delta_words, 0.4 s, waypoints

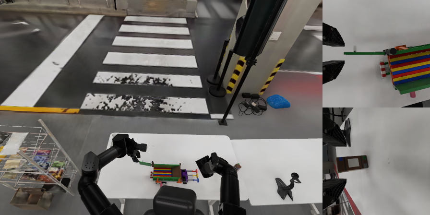R 599 1304 575, 79 58 18, -14 -12 98, 62. L -143 1231 605, 25 97 -4, -19 1 -98, 27. Camera 1398, 2 72 69, 100 -3 0

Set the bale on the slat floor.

R right 52 down 28 away 9 tipnear 5 ccw 12 tipright 7 open 1 L right 0 tipaway 0 open 1
